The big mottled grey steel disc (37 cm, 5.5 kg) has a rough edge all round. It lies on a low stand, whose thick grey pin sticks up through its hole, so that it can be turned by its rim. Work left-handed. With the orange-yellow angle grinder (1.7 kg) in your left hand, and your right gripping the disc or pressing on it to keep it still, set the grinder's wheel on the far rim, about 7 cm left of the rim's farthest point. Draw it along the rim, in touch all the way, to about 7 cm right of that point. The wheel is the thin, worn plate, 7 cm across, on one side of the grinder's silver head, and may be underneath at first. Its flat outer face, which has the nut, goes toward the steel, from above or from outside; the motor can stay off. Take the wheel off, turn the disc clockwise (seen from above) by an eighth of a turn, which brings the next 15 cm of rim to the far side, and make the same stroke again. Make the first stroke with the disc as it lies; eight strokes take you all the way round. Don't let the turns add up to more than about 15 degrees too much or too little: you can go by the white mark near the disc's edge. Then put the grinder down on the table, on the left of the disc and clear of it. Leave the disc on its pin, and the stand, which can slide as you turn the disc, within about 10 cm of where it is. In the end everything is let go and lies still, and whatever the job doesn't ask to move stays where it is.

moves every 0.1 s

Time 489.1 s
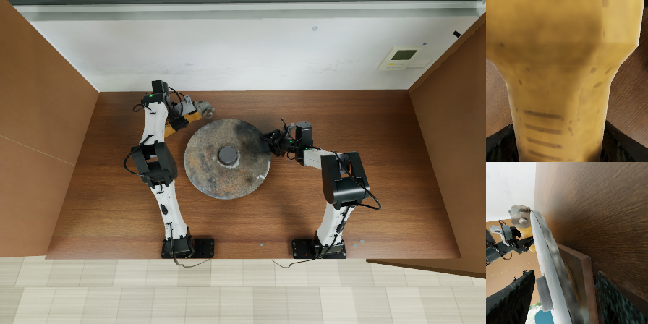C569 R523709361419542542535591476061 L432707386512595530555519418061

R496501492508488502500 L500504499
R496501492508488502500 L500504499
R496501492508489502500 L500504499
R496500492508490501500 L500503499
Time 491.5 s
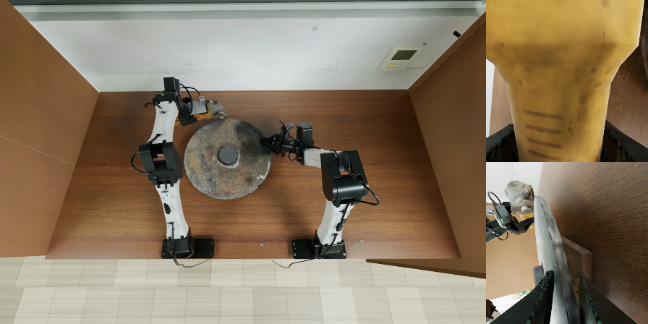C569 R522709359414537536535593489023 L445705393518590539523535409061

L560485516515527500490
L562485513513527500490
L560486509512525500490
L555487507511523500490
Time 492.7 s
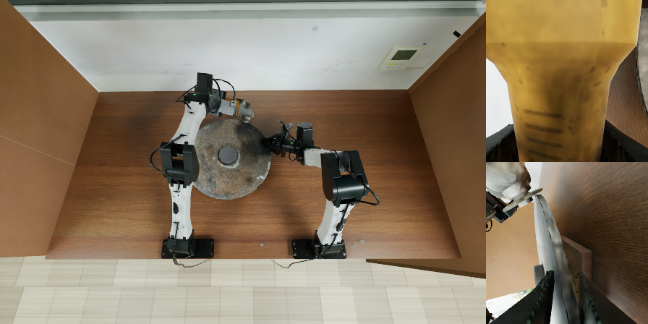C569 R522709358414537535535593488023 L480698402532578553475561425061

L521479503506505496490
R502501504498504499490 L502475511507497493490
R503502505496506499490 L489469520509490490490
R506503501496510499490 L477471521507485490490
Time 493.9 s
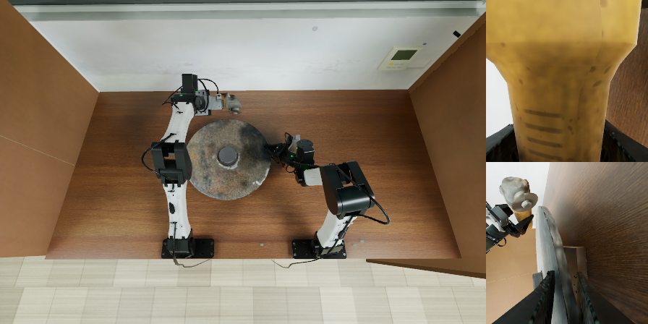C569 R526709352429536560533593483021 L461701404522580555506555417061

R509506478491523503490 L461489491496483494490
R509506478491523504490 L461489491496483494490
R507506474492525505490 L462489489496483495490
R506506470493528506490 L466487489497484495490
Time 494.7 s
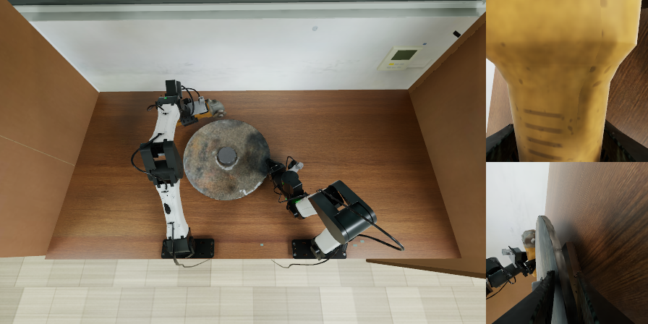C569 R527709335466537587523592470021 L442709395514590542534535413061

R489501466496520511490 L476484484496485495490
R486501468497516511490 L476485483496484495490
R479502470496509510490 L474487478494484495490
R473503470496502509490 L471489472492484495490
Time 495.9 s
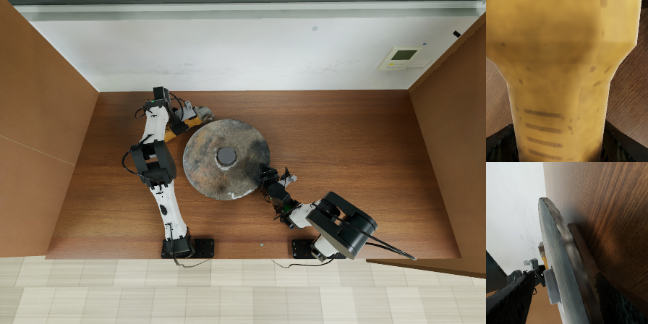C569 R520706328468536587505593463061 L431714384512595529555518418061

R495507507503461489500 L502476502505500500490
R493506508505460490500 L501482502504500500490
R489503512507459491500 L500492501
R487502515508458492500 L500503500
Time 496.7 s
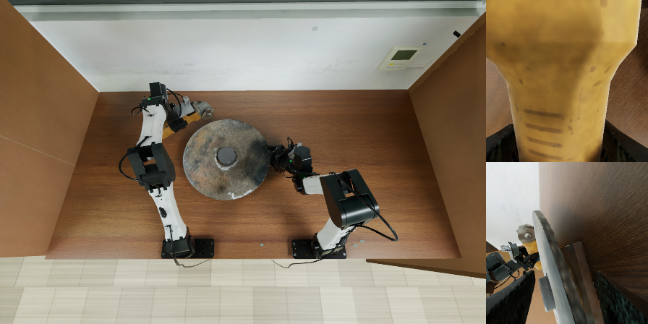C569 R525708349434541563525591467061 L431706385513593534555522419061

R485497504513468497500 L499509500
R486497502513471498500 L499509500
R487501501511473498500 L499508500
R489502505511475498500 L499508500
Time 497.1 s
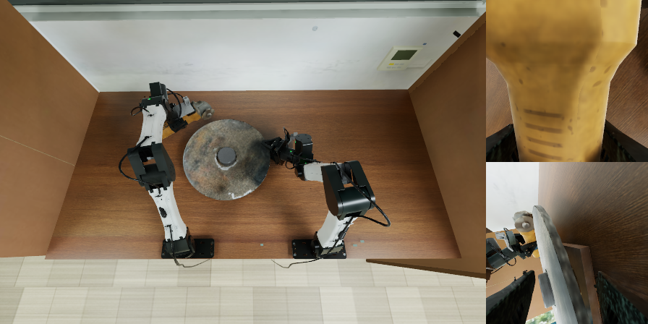C569 R523708354424540551531591473061 L431706385513593534555522419061

R492500500512479499500 L499508500
R493501498511481499500 L499508500
R493503498509483500500 L500508500
R494503500508485500500 L500508500
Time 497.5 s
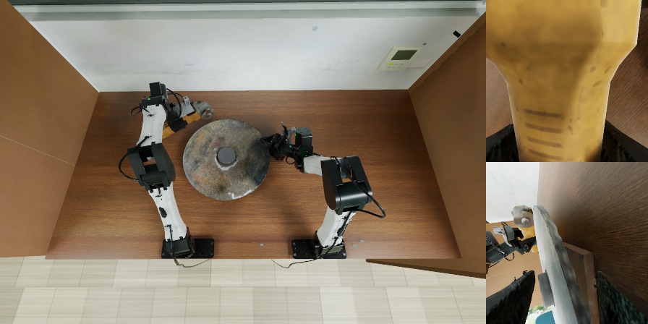C569 R522708357420540545533592477061 L431706385512593534555522419061

R495504499508486500500 L500507499
R495503499508486500500 L500507499
R496504500508486500500 L500507499
R496504498508487500500 L500505499
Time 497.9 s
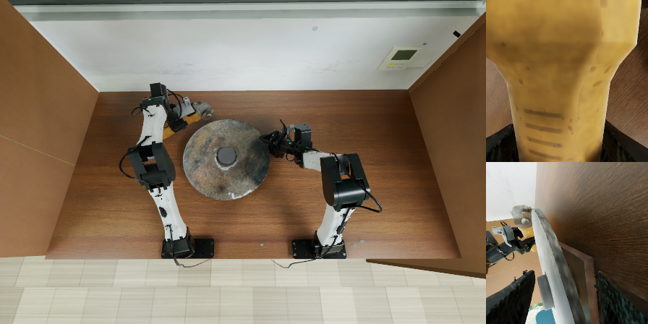C569 R522708359419541542534591476061 L431708385512594533555521419061

R496503496509487501500
R496502493509488501500
R497503492508489501500
R497503492508489501500
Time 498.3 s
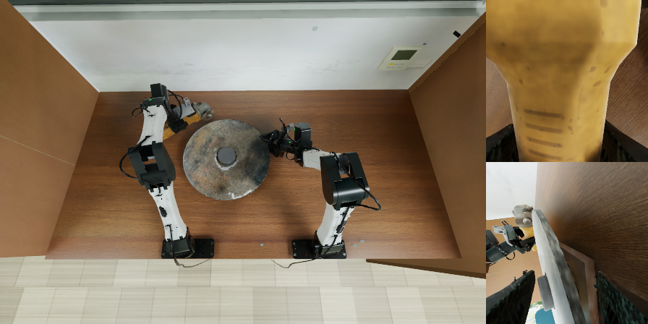C569 R522708360418541541534591477061 L431708385512594532555521419061

R497503492508489501500
R497502493508490500500
R497499494508492500500
R497496496507493500500
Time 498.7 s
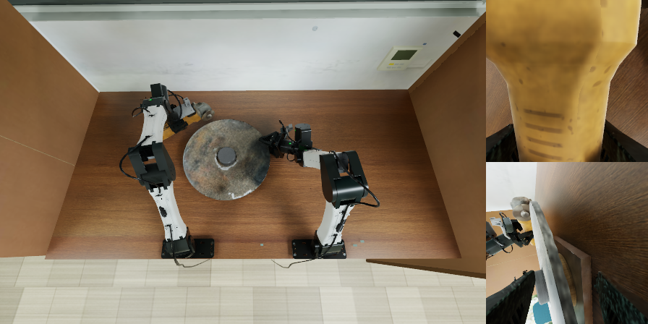C569 R521710358416539537534592482061 L431708385512594532555521419061

R498498498505496500500
R499499500503498500500
hold
hold
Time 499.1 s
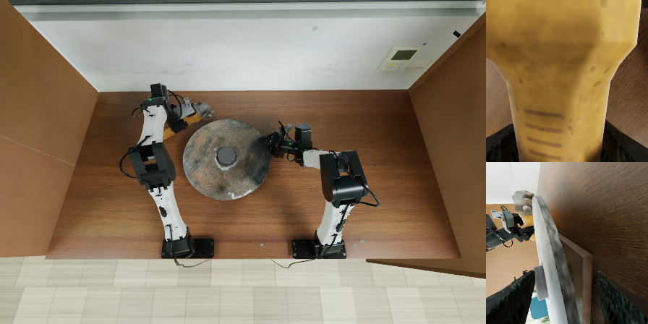C569 R521709358414537536535593486061 L431708384512594532555521419061

hold
hold
R501500501500501500460 L507498497500507497490
R500500500500501500460 L514498494499513495490
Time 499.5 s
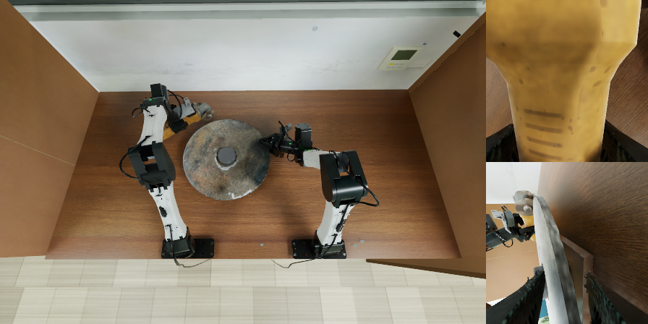C569 R521709358414537536535593487033 L431709384513594532554520418061

R501501500499501500460 L521499492499516494490
R500500500499501499476 L526500491498516493490
R500500500498501499477 L524499496500514494490
R500500500498501499477 L525499498500512494490
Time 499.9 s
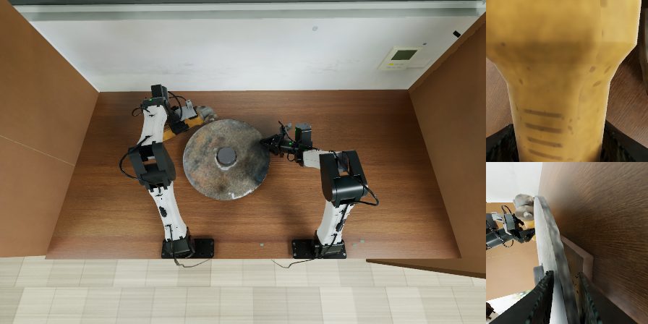C569 R521709358414537536535593489024 L434709382519594529547517413061

L528497503503513496490
L533495508506516497490
L541492515510521498490
L547489520513523499490
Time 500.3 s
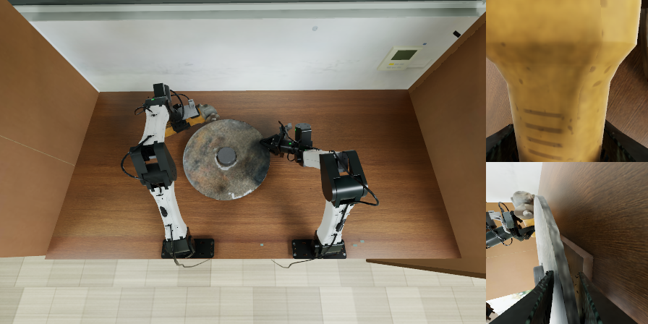C569 R521709358414537536535593489023 L437708386519592534539524411061

L552487521514525500490
L553486520514526501490
L553486517514526502490
L553485516514526502490
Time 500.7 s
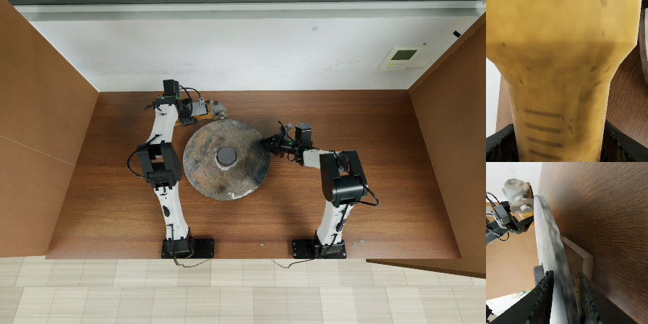C569 R521709358414537535535593488023 L446705393520587544521540411061

L554485514513525502490
L555485511512525502490
L554485509511523502490
L554485508511522501490
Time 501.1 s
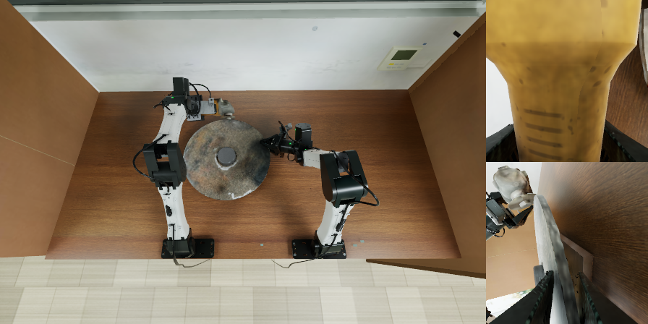C569 R521709358414537535535593488023 L455702398523583550505551414061

R501499501 L556486505510522501490
L558486504510522501490
R501499502 L559486501509522500490
L558487499508522500490
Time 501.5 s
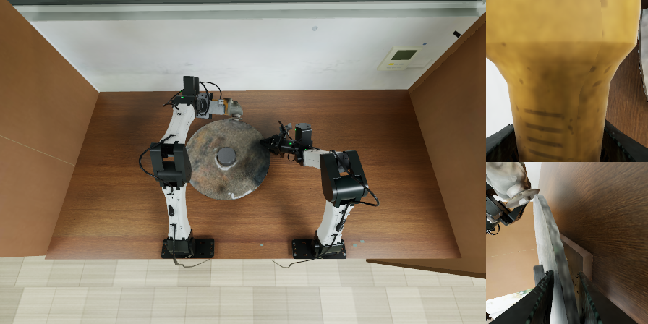C569 R521709358414537535535593488023 L466700400527580554491558419061

L558488497508523500490
L559488495508524499490
L555487496508521500490
L552487496507519500490
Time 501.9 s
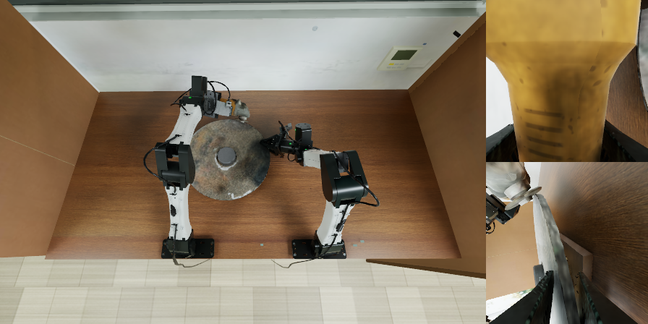C569 R521709358414537535535593488024 L475698401531577556479563425061

L537481501507512498490
L523475506508505495490
R503502503498504500490 L507471513508498492490
R504503504496507500490 L494467519509492491490
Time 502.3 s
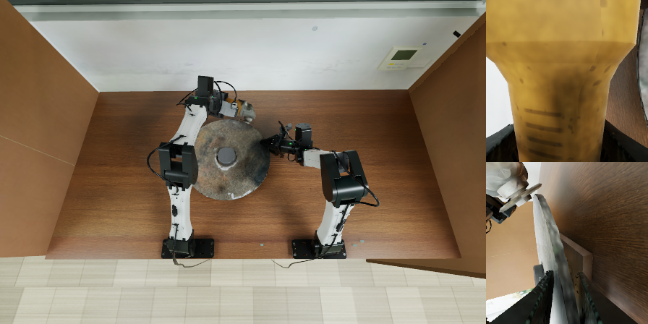C569 R521709358414537535535593488023 L481697402535575557477565428061

R507504499496512499490 L481470519506487491490
R510505494496517499490 L469476516503484492490
R512506487495522499490 L457481514500481493490
R514506485494525499490 L448485511499479494490
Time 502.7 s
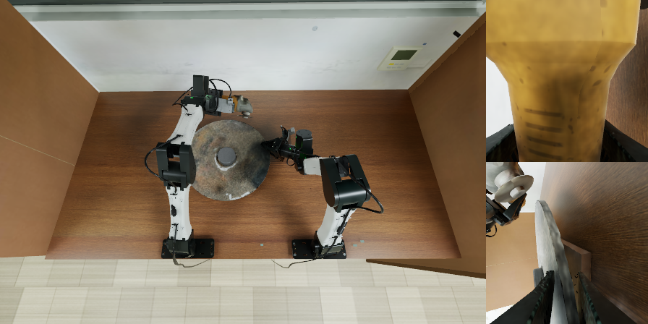C569 R523709355420536548535593487022 L474697403532574559490564424061

R514507481493526500490 L445488508497479495490
R513507477491526502490 L447490506497480495490
R511508482491522503490 L460489504498484496490
R510508481491522504490 L465489502498485496490
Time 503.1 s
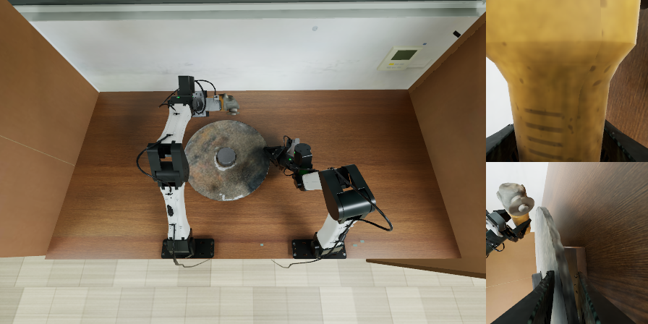C569 R525709349433537564533592481022 L458699402522579557507557418061

R509507479492523505490 L466492499497485495490
R508507479492521505490 L471493498497487495490
R506507475493523506490 L471493497497487495490
R504506471494525507490 L468495495496486495490
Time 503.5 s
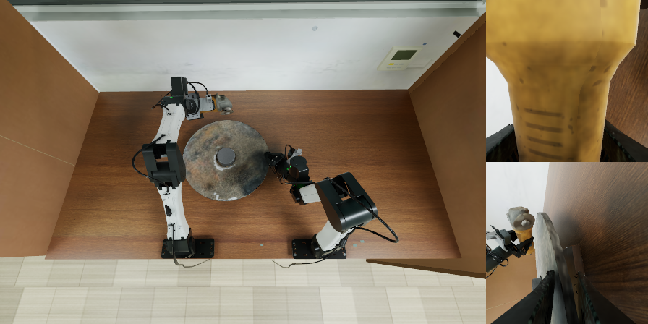C569 R526709342448537577529592475022 L451702399519583553520549415061

R502505467494527508490 L468498492494486496490
R499504465495526509490 L468499492494485496490
R495503467496523510490 L471498492495486496490
R492502468496520510490 L473498492495486496490
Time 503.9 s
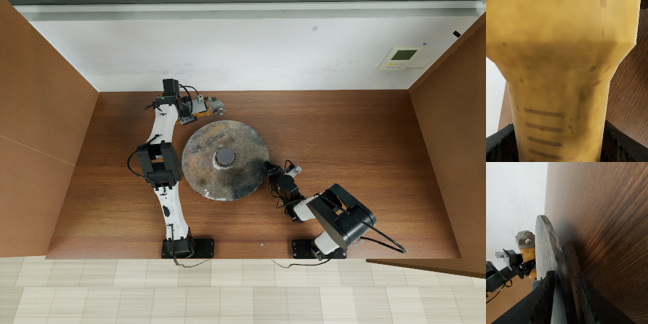C569 R525709332469537588522592469022 L442704395516587546533539414061

R489502471497516510490 L475500489494487496490
R485501473497512510490 L477502487493487496490
R481502478497504509490 L476503484492486495490
R477503481496497507490 L474505481490484495490
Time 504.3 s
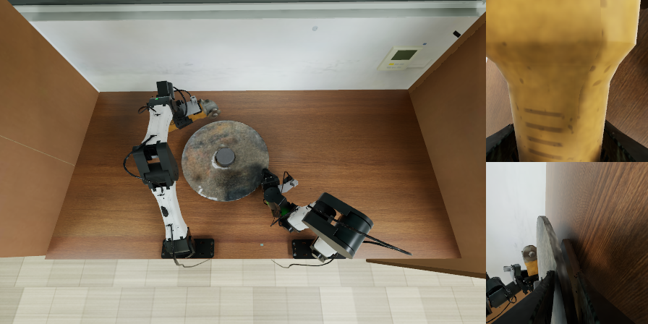C569 R523709325483536592514593466022 L436707389514591539545529415061

R479502487497493506540 L476506481490487496490
R481502490497491506540 L479504484493491497490
R477503492496482502530 L486500494497495499490
R475507494497474495500 L493499498499497499490
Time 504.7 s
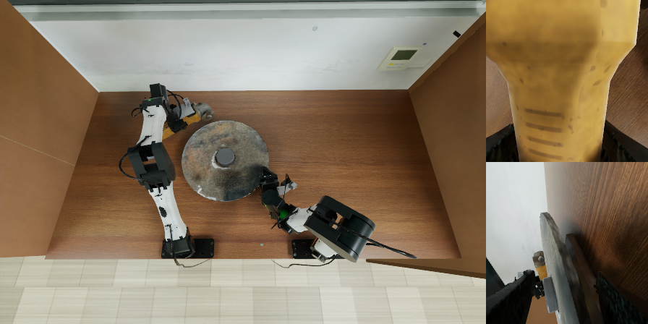C569 R521707324480535591503593464060 L431708385513594533553521418061

R477508499498467493500 L498499499
R482508503500464491500
R485509505501461489500
R484510504502458489500
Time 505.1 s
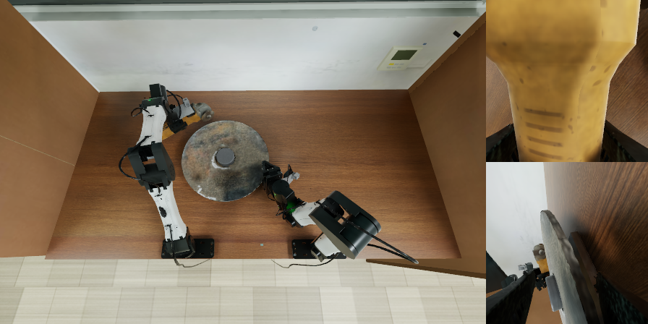C569 R523706330467537587506593463060 L430708384513594532554521419061

R483508506504457490500
R480506508506456491500 L500498501
R479506510507456491500 L500498502
R480506510507456491500 L500497502
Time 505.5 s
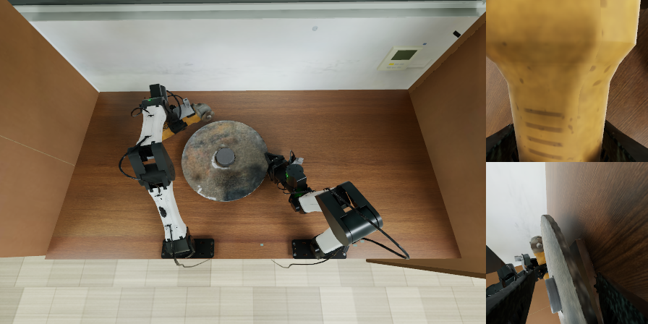C569 R525706340450537578515593465060 L431709384513594532554520418061

R480507510507457492500 L500497502
R480504511509458494500 L499497502
R480504510510459495500 L499497502
R481504509510460496500 L499498502
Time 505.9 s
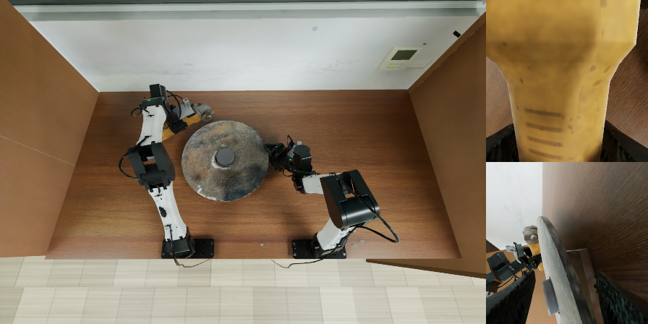C569 R525707350435540564525591468060 L431709384514594532554519418061

R482504500510466497500 L499498502
R483503498511468498500 L499498502
R484506497510470499500 L499497502
R486507500510472499500 L499498502
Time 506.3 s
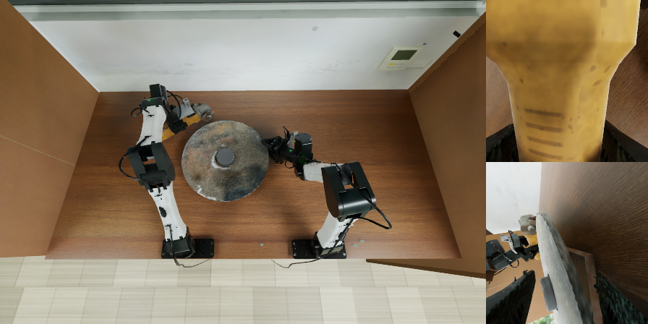C569 R523707355426541553531591474060 L431709384514594532554519418061

R488506495510476500500 L499498502
R488506493509478500500 L499498502
R490507494508480501500 L499498502
R491509496507481501500 L499498502
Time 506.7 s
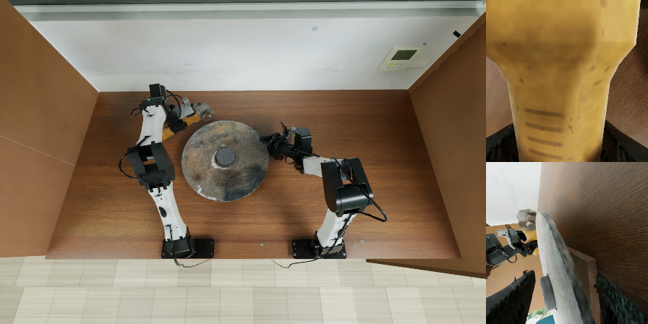C569 R522707357422541548533591476060 L431708384514594532554520419061

R492509496506482501500
R491509496506482501500
R492508496507482501500
R492507494508483502500
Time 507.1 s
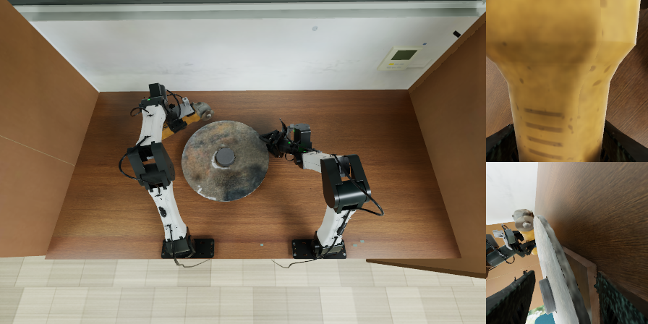C569 R522707360421542545535591476060 L430708384514594533554520419061

R493507491508484502500
R493508489507485502500
R493507489507485502500
R493508489507485502500
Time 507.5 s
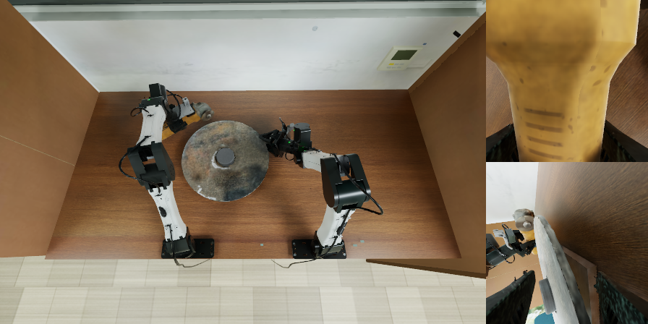C569 R522707360421542544535591476060 L430708384514594532554520419061

R493508489507485502500
R494505488507486502500
R493499489508488502500
R493495492508490502500
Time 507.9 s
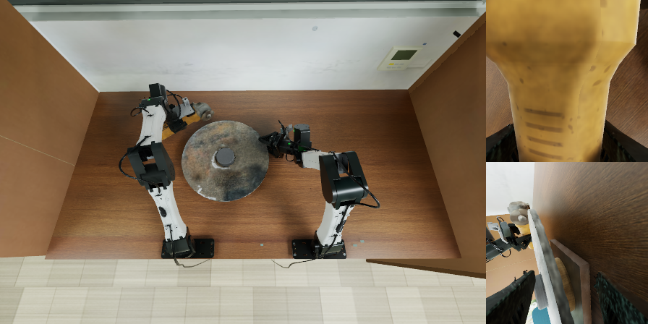C569 R521710359418541540536591480060 L430708384514594532554520419061

R494495493506492502500
R496498495503494501500
R498499497502497501500
hold
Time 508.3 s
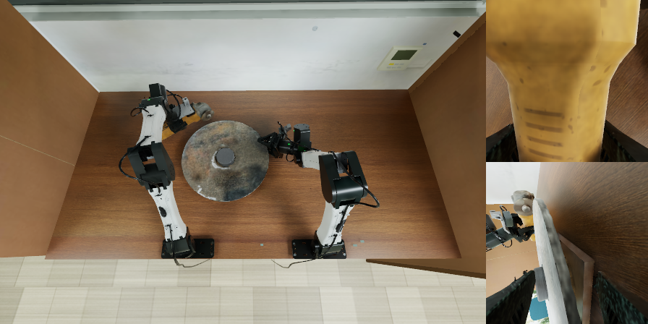C569 R520709357415538536535593487060 L430708384514594532554520419061

hold
hold
hold
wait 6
R501502499499500500460 L506500494499506498490
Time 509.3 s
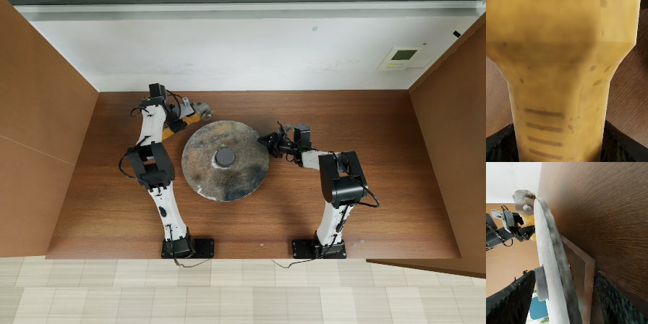C569 R520709357414537536535593487051 L430708384514594532554520419061

R501501499499500500460 L511501488497512495490
R501501499499500500460 L518502486497514494490
R500500499499500500477 L522502489498515494490
R500501499499500500478 L523501496500513494490
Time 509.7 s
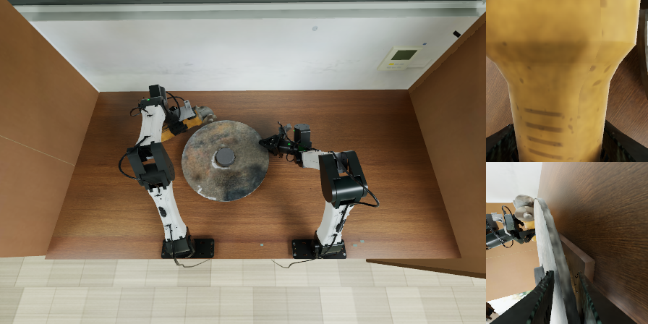C569 R520709357414537536535593488023 L433708381520594527547515413061

R500501499499501500478 L525502496500512495490
L526500501502513496490
L531498505505515496490
L539495513509520498490
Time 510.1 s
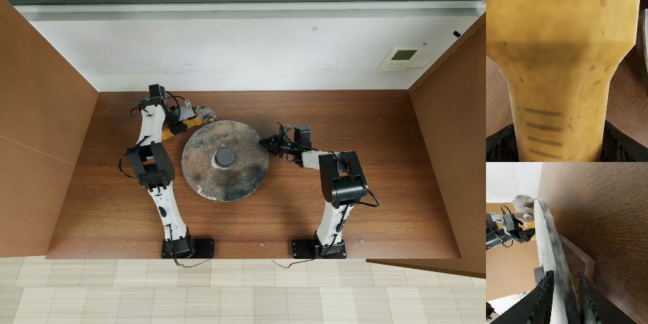C569 R520709357414537536535593488023 L433708382521593529543518412061

L548492518512523499490
L555490521514525500490
L558488521515526501490
L559488519515527501490
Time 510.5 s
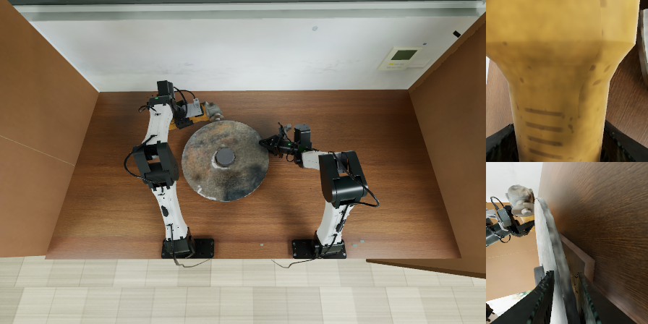C569 R520709357414536536535593488023 L442705390522589539526534409061

L558488516514526501490
L557488513513526502490
L556488511512525502490
L557488509512523501490
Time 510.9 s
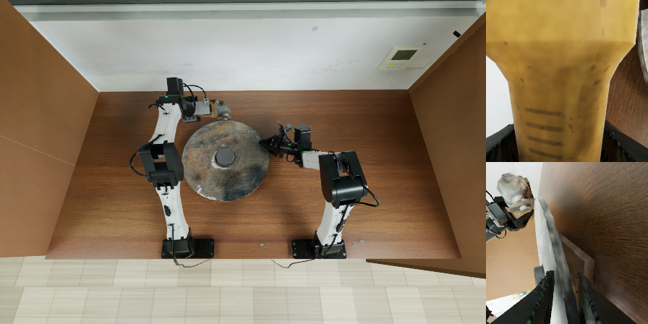C569 R520709357414536536534593488022 L451702396524585547508546412061

L559489507511523501490
L561491504510522500490
L558492502509520500490
L557493499508520500490
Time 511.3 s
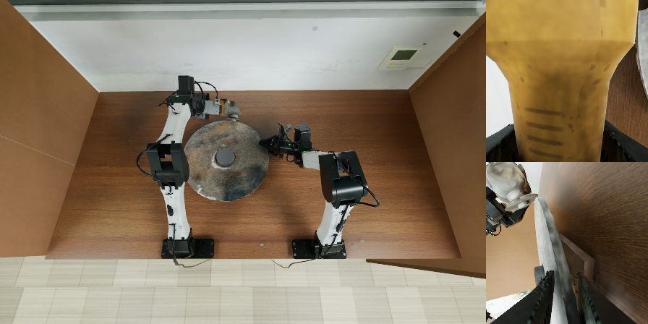C569 R520709357414536536534593488022 L463700399529581551492555417061

L555493497507520500490
L555494495507520500490
R501499502 L555494494507521499490
R501499502 L551494495507518500490
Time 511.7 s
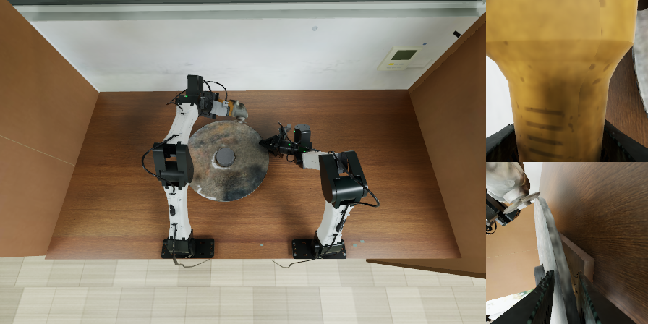C569 R520709357414536536534593488022 L473698400534578552480560423061

R500499502 L547494495507515501490
R500499502 L533488500506508498490
R501499502 L518481506506502496490
R502500504498503499490 L500477513507494493490
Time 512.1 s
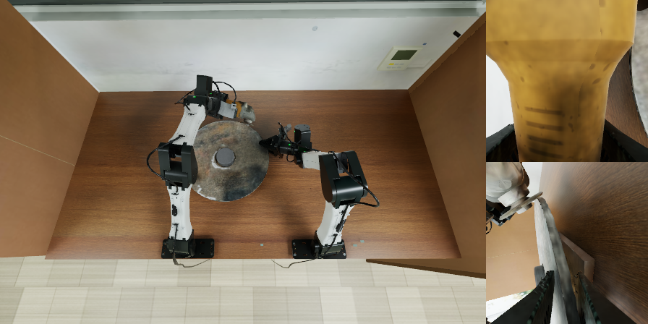C569 R520709357414536536534593488022 L481697399538576552474563427061

R504502505497506499490 L487473520508488492490
R506502500497511498490 L474476520506484492490
R509504495496516498490 L464483515502482493490
R512505488495522498490 L456489510498480495490
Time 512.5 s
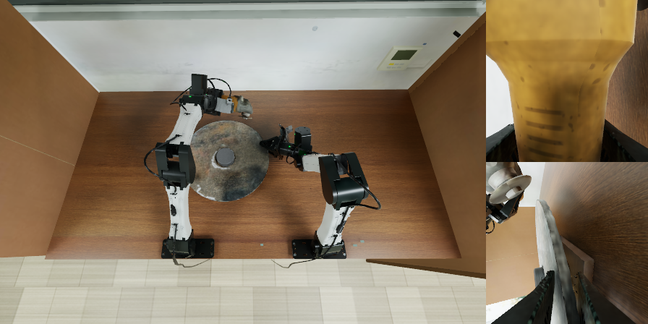C569 R521709356417536542534593488022 L475695403536574557486565425061

R514506483493526499490 L453493507497479496490
R514506480492528500490 L453496503495479496490
R513507479492529501490 L455496502495480495490
R511507485492524501490 L467494501497484496490
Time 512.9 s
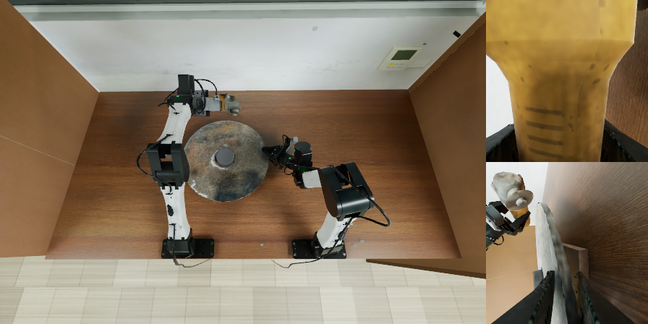C569 R523709349428536559533593483022 L460698402527579556503557418061

R510506485492524502490 L469495499497485496490
R509506483493526503490 L468497497496485496490
R509506482492525504490 L471499495495486496490
R507505478492527506490 L471500493495485496490
